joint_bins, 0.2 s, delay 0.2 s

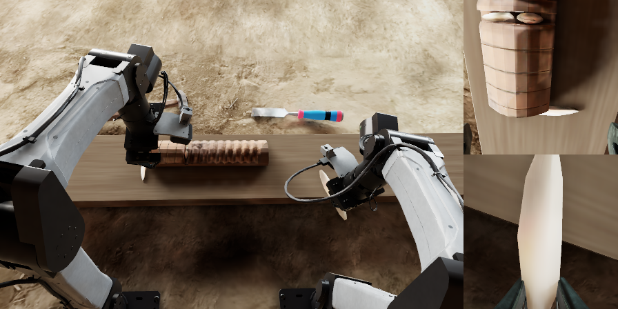R joints -13 78 55 -66 -2 -35, 215 -275 412, 3 2 -100, 38 -93 -1, 23. L joints -12 103 90 -75 1 75, 333 158 454, 4 -2 -100, -100 -5 -4, 96. Camera 2 1 1015, 48 -4 -88, -2 -100 4

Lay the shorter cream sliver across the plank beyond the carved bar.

155 153 150 134 131 166 0 155 125 127 122 128 155 249
